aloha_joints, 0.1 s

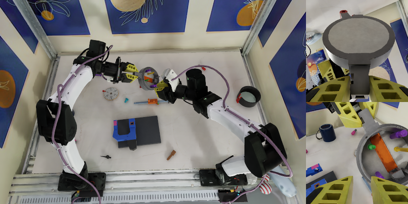R joints 27 80 52 5 -34 -11, 328 -31 239, 42 84 -33, 89 -46 -4, 19. L joints -13 106 94 -43 63 -106, 384 57 267, 4 -93 -38, 93 -10 34, 18. Camera -175 -7 977, 51 0 -86, -3 -100 -1
[-0.233, 1.842, 1.644, -0.755, 1.106, -1.846, 0.19, 0.478, 1.392, 0.905, 0.091, -0.593, -0.184, 0.20]

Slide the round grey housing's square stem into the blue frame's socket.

[-0.233, 1.842, 1.644, -0.755, 1.106, -1.846, 0.00, 0.478, 1.393, 0.909, 0.093, -0.592, -0.181, 0.20]
